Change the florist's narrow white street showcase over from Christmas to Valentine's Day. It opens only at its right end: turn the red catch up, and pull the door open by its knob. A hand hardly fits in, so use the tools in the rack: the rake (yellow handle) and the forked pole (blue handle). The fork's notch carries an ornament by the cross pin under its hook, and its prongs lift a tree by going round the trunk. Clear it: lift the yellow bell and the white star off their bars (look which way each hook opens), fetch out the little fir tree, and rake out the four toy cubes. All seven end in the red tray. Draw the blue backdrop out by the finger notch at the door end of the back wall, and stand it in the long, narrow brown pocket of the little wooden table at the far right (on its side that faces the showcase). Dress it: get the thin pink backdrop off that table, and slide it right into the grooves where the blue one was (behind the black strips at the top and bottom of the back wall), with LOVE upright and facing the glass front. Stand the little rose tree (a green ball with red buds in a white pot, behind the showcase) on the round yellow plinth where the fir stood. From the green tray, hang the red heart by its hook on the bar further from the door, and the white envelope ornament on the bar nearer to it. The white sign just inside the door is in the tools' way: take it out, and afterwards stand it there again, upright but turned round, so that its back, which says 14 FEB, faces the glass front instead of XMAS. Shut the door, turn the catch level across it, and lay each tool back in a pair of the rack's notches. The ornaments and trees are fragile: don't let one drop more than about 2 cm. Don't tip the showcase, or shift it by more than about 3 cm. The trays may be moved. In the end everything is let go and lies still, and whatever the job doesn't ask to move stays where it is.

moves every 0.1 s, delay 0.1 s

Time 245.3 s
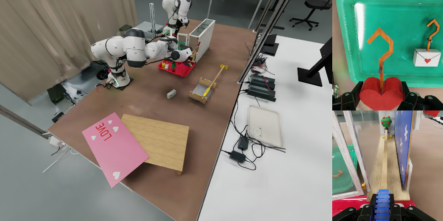C554 R552691553542552574586502450024e452606441 L522684648474596508471500404066e516546734

R503502501498501498490
R503501501498501498490
R504501501498501498490
R504501501498501498490
R504501501498501498490
R504501501498501498490
R504501501498501498490
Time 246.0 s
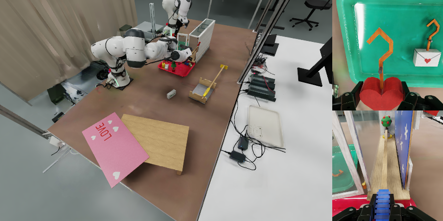C554 R552691553542552574586501449024e452606441 L522684648474596508471500404066e516546734

R503502501
R502502500
R502503498
R501503497
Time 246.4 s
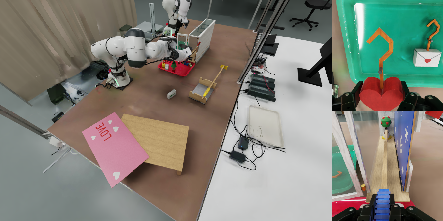C554 R552691554544552573586500449024e453606441 L522684648474596508471500404066e516546734

R501503496
R501502497
R501501498
hold
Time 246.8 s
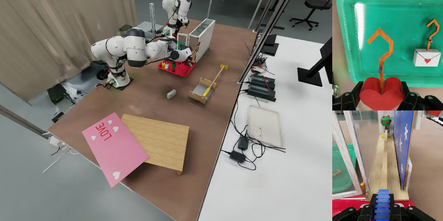C554 R552691553544553573586499449024e453606441 L522684648474596508471500404066e516546734

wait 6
R496498498
R492496495499499500490
R490495493499498499490
R489495491
R487496490500497500490
R485496490500496500490
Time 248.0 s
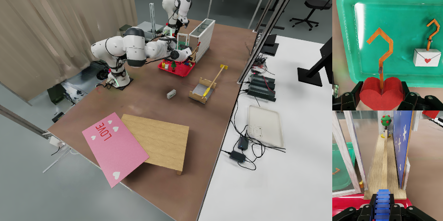C554 R552691551544554572586497449024e452605441 L522684648473596508471500404066e516546734

R483496488500496500490
R481496486501497500490
R479495484
R478494483
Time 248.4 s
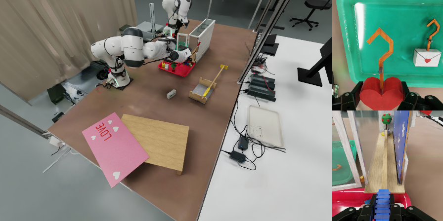C554 R550692547544554572586497450024e449604437 L522684648473596508471500404066e516546734

R473492477501497500490
R469491471501497500490
R464489463501497499490
R460488458501497499490
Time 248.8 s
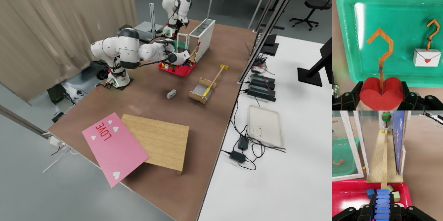C554 R545692538543555572586498450024e441603431 L522684648473596508471500404066e516546734

R453484447501498499490 L490492485500502493490
R446479438502498499490 L481483470499504487490
R441475431502498498490 L468470449497505478490
R438473427502498498490 L460462435495506471490
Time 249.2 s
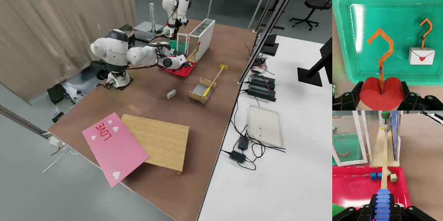C554 R535690519543555572586499449024e423600422 L517680641481598507468501405066e514546733

R438472427502498498490 L457458426493506467490
R439472429502498497490 L456457423492506466490
R442471430502498497490 L461459419490506466490
R445470431502498496490 L466460414488505466490
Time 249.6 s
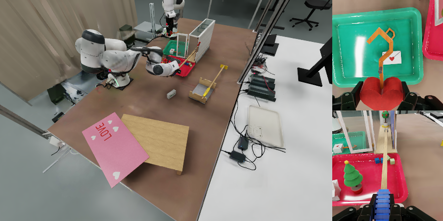C554 R520686496543554572586501449024e397596416 L505668623511599500461505408066e509546728

R447469432502498496490 L478464406485504468490
R449468432502498495490 L487467400483504470490
R450467433502498495490 L502474395483503472490
R453465432501498494490 L513481393482502474490
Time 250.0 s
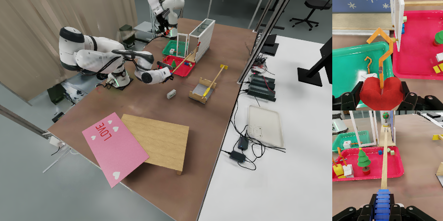C554 R504681472543553573585503448024e371594419 L499655598544588484454507411066e508547711

R456463431500498494490 L525492394482501476490
R457460431500498494490 L533500395482501477490
R458459432500497494490 L539508400483501478490
R458459431500497494490 L542512403483501479490
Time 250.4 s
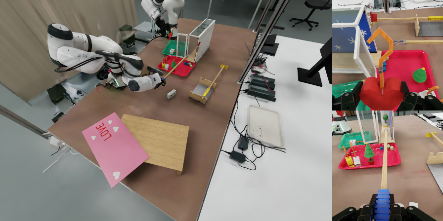C554 R488674447543553573585504447024e353593427 L512651566568566468452506412066e512554685

R459459430499497493490 L544516406483501480490
R459458430499497493490 L544518408482502481490
R462460436499497493490 L539520417483503483490
R466463442499497493490 L533521425485503485490
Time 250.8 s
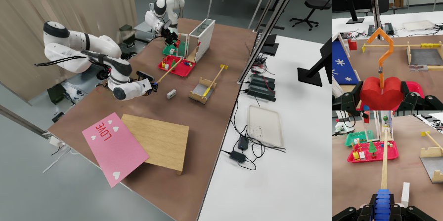C554 R477667428543553573585505447024e347592431 L527656544578548460452505413066e515565668

R478466461500497493490 L522517440487502488490
R487469477500496492490 L513512451489502491490
R498473495500496492490 L505506463490502494490
R505476506500496492490 L501501471491502495490
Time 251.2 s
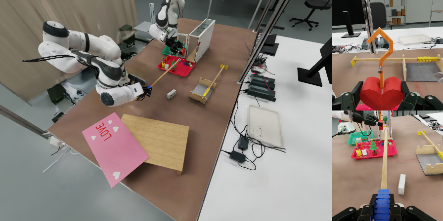C554 R469662415543553573584505447024e346592432 L537664529583534455451505413066e516577656

R507479511500497492490 L499497478492502497490
R507480512501497493490 L497496482493502498490
R506482510501498493490 L496494486494502499490
R505483507501499493490 L495493489495502499490
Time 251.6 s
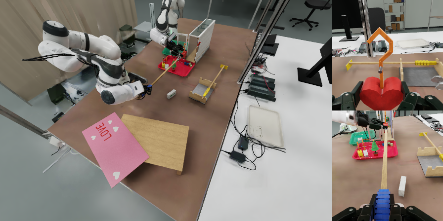C554 R470660417542554573586504449024e346592433 L539666524583530454451504413066e515582652

R504484504501499493490 L494493492495502499490
R504484503501499493490 L494493493495502499490
R504484503501499493490 L494493493495502499490
R504484503501499493490 L494493494495502500490
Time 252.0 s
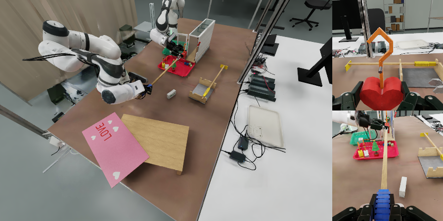C554 R470660417542554573586504449024e346592433 L539666523583529453450503413066e515583652

R504485503501500493490 L495495495496501500490
R502488502501500494490 L496497497
R499493501501500496490 L498499498
R499497501
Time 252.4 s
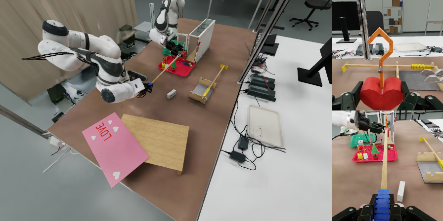C554 R471656417544551574586499449024e346592433 L538664522583527451449500414066e515583652

hold
hold
hold
hold
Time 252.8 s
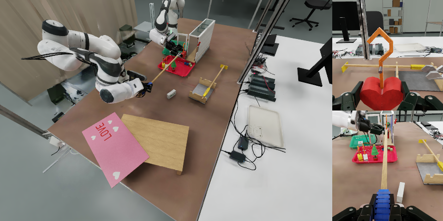C554 R471656418544551574586499449024e345592434 L538664522583527451449500414066e515583652

hold
hold
hold
hold
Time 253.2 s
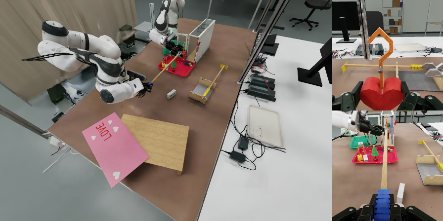C554 R471656418545550574586498449024e345592433 L538664522583527451449500414066e514584652

hold
L496496494
L491492487
L487491482
L484492480
L486496481
L488500483
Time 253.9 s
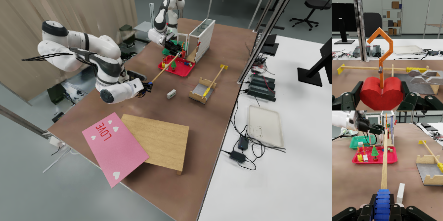C554 R471656418545550574586498449024e345592433 L534660516583526450449498414066e513586650

L491503486503499500490
L493504489503499501490
L495504493503499501490
L497503496503499501490
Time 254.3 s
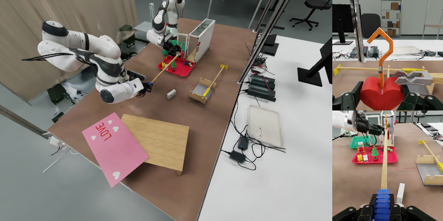C554 R471656418545550574586498449024e345592433 L532661512583525450449498414066e512590648

L498502499503499501490
L498502500504499501490
L498501501504499501490
L498502501503499501490
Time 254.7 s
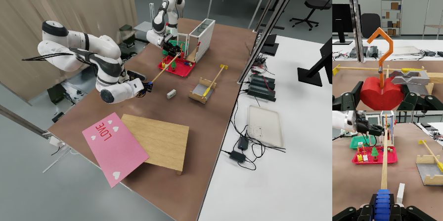C554 R471656418544550574586499449024e345592433 L532661512583525450449498414066e511591648

L498502502503499501490
L499502502
L499502502
hold
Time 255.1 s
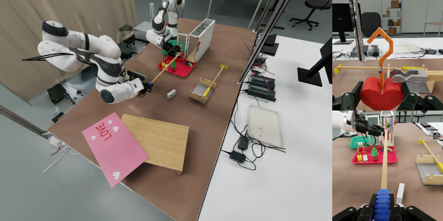C554 R471656418545550574586499449024e345592433 L532661512583527451449500414066e511591648

hold
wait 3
L499501496
L498502492
L496502489
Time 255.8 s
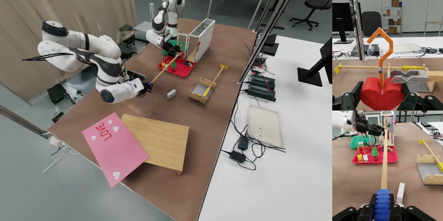C554 R471656418544550574586499449024e345592433 L532661512583527452450500414066e511592647

L494502487
L492502486
L491501486
L490501485
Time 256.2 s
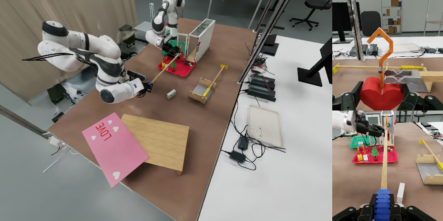C554 R471656418544550574586499449024e345592433 L530662509583528451449500414066e510596646

L491501485
L492503487
L494505489
L496506492
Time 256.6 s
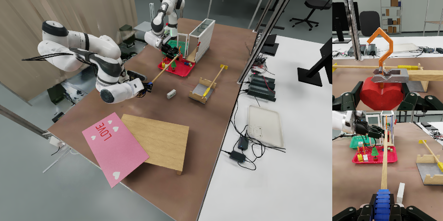C554 R471656418544550574586499449024e345592433 L528662506583528451449501414066e509599644

L497506495
L498503496
L498500497
L498498498
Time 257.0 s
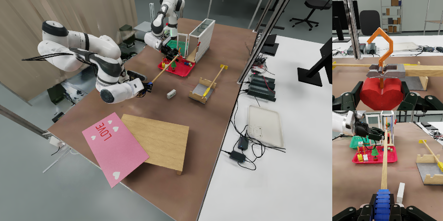C554 R471656418544550574586499449024e345592433 L528665505583528452450501414066e508602644

L498498498
L497498498
L498498499
L498499499
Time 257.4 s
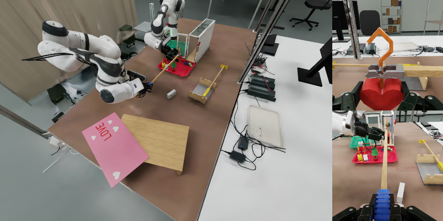C554 R471656418544550574586499449024e345592433 L528664504583528452450500414066e508603643

hold
hold
hold
hold
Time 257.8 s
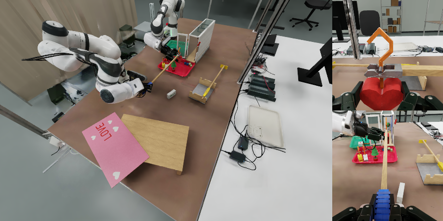C554 R471656418544550574586499449024e345592433 L528664504583527452450500414066e507603643

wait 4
L500499500500500500522
L500499500500500500522
L500500500500500500522
L500500500500500500515
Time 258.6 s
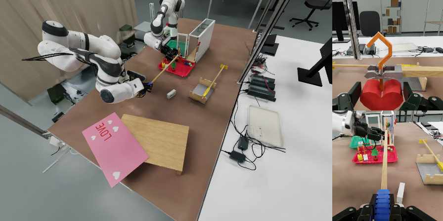C554 R471656418544550574586499449024e345592433 L527664504583527452450500414082e507603643

L500500500500500500505
hold
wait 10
L489496510500500501500
L478492519500500502500
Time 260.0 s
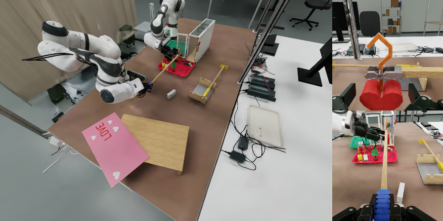C554 R471656418544550574586499449024e345592433 L527664504583527452450500414087e506603644

L469490529501500503500
L464488538501500504500
L468494560503499511500
L475502579505498517500
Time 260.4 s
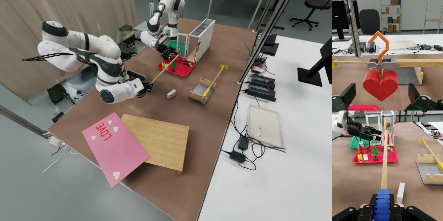C554 R471656418544550574586499449024e345592433 L518663509582530452450501414087e505599645

R508507513 L483506596507498522500
R517514527 L489507607508498524500
R526522540 L493508613508499526500
R533527548 L495510617507499527500
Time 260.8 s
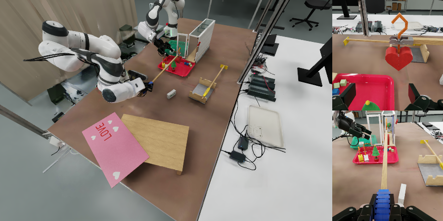C554 R474659423543550575587499450024e346592432 L508667532573554459454496411087e510579656

R535529551 L498512620507498526500
R535529552 L501514622507497525500
R536526552 L505517622508496524500
R536523553 L508520621508496523500
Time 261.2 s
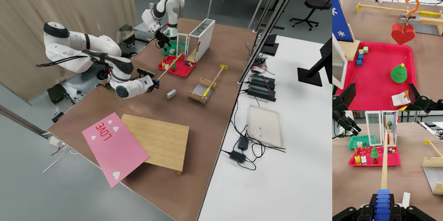C554 R483667439543549576587499451024e349593430 L503673561555577467458492410087e516561673

R537518555 L515523619508495523500
R538514557 L520525617508496522500
R540509559 L527528613510496524500
R541505560 L532531610511496525500
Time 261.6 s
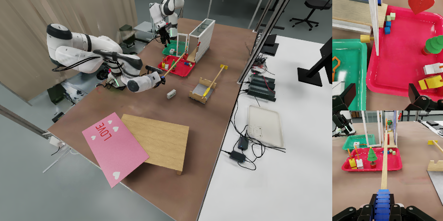C554 R492672454543550575587499451024e355593426 L502680587535591478464491407087e516551690

R542502561 L535530592511497524500
R542500561 L536530575511498523500
R542498561 L531524552509499518500
R542497561 L522520534508501514500
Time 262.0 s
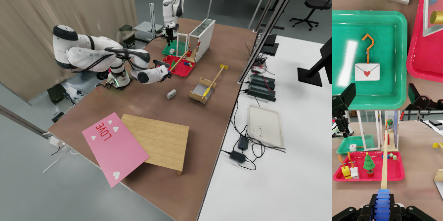C554 R505674475542551575587499451024e368593420 L510691613505600495470497405087e513547704

R542497562 L512514521506501509500
R542497562 L506512515506502507500
R542497562 L503510513506501505500
R543496561 L502509510505501504500
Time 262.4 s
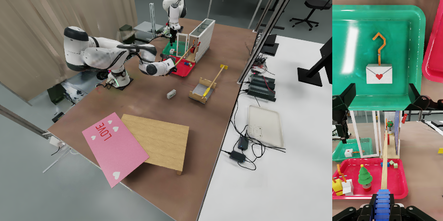C554 R516674494542551575587499451024e386594417 L514694617496600499469498405087e515547703

R543495561 L501506508504500503500
R545495559 L501505508503500502500
R542493553 L501504508
R540492547 L501504508
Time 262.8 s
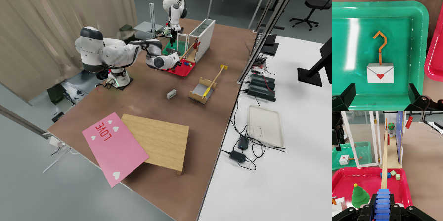C554 R526674514542551575587499452024e405594417 L513695617494600502468499405087e516547702

R533488536501503499490 L502503507
R527485526500503499490 L502502506
R520482516500503499490 L502501505
R515481509500504500490 L502501504
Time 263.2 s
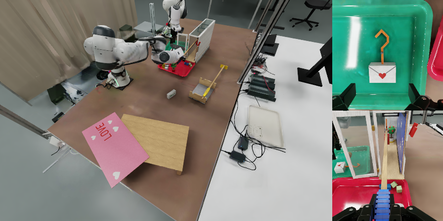C554 R533673525542550576588499452024e417594420 L513695618493600503468501405087e516547702

R512481504500504500490 L501501503
R510481503500503500490 L501500502
R508484502499503499490
R506487502
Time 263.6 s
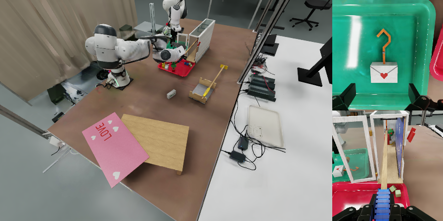C554 R534670526542550575587500451024e419594421 L513696619493600504468501405087e516547702

R505489502
R505489502
R505489502
R504491502
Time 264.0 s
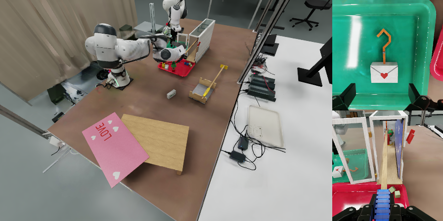C554 R535669526543550575587500450024e419593422 L513696619493600504468501405087e516547702

R502495501
hold
hold
hold
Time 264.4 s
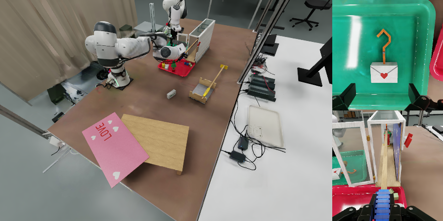C554 R536667526544551574586499449024e419591423 L514695619493600503468501405087e516547702

hold
hold
hold
hold
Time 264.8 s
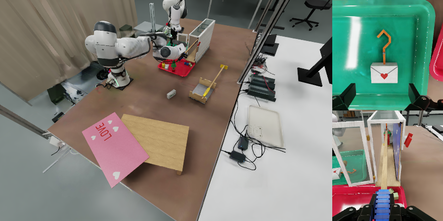C554 R536667526544551574586499449024e419591423 L514695619493600503468501405087e516547702

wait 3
R501497502 L499514500
R503493504 L499528501
R505490507 L498538501500499500494
R506486510 L497545501501499500494
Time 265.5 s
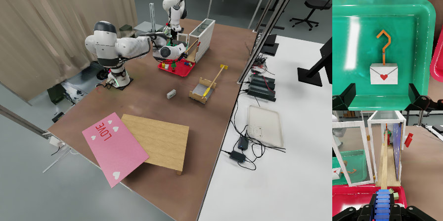C554 R536667527544551574586499449024e419591423 L514698619494600501468499405087e516548701

R508484512 L496545500
R509484512 L496542498
R511487513 L498539497
R513490514 L498537497
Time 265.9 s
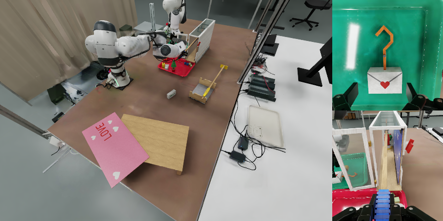C554 R536664529544550575586499449024e420590424 L513708620494600501468499405081e521551692

R515493515 L498528496
R515495516 L497520495
R516496516 L497512493
R516498515 L497508493
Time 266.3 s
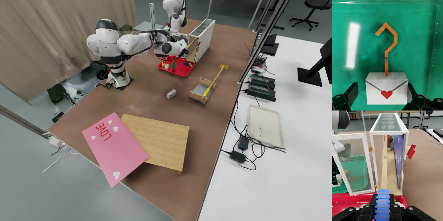C554 R538662533544549575586499450024e423590425 L513714621493600502468499405081e524554685

R516502513 L498506494
R515506511 L499505497
R513511506 L500503499501500500460
R511515503499501500490 L501501500501500500460
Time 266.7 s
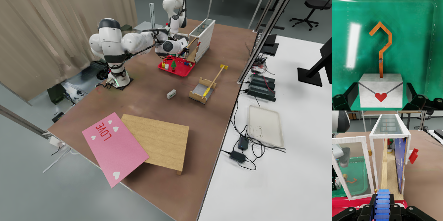C554 R540662537544550575587499450024e427590428 L512716619493600502469500405078e524555683

R510517501 L501500501501500500460
R509518501500500498490 L501499502500500500460
R508517502500499497490 L500499502501500500460
R508517503501499496490 L500499502501500500460
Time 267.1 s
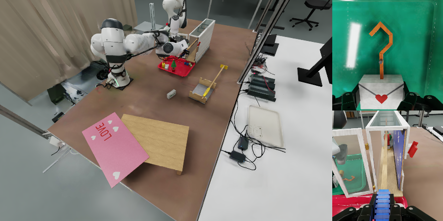C554 R541667536545551573586499448024e429591428 L513716619493600502469500405064e524555682

R507511504501499498490 L500487502500500500460
R506505504501499501490 L500476502
R506501505 L500455502
R507500504 L501437502
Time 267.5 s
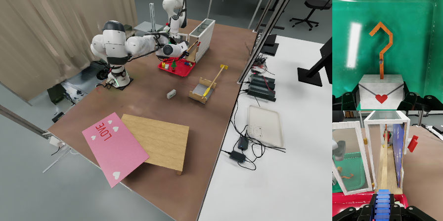C554 R541669536545551573585499448024e430592428 L512714619493600503470501405064e523554686

R503500502 L502428503
R499501499500498500490 L504425505
R499501498 L503436507
R498501496 L503448508
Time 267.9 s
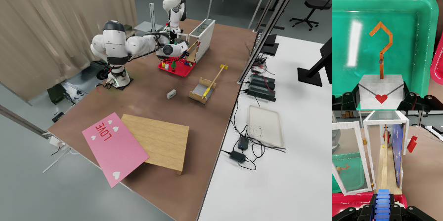C554 R541669536546551573585499448024e430592428 L512695617493600503471501404064e517548700

R498501497 L501463508
R498501498 L500474507
R497501500 L499482506
R497501501 L498486506
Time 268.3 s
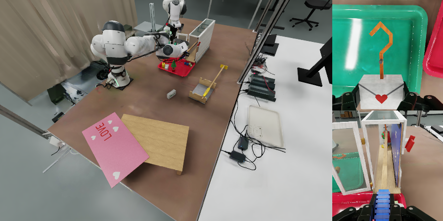C554 R542669535546551573585499447024e430592428 L513687618495600503471501404064e512546709

R497501501 L498490505
R498500501 L497492504
R499500500 L497494504
L497495504
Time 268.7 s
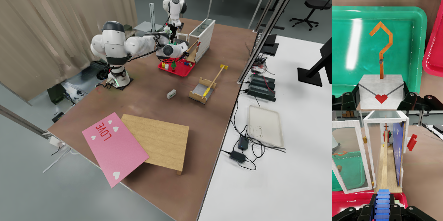C554 R541670535545551573586499449024e429592427 L513685618495600503471501404064e511546711

L497495504
R501498501 L497495504
R502498501 L498495503
R502498501 L500497503
